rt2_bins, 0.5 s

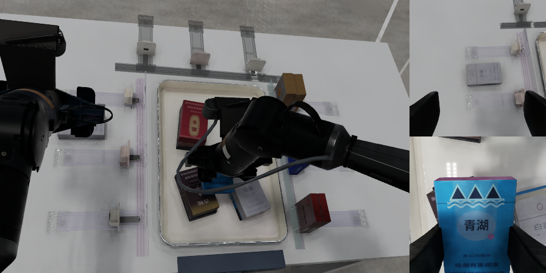R 242 21 102, 11 3 -99, 3 -100 -3, 50. L 279 284 259, 63 -3 -77, -4 -100 0, 72. Camera -8 199 719, 45 -23 -87, -9 -97 21

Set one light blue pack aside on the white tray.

0 160 113 128 135 128 59 140 128 128 128 128 128 128 73
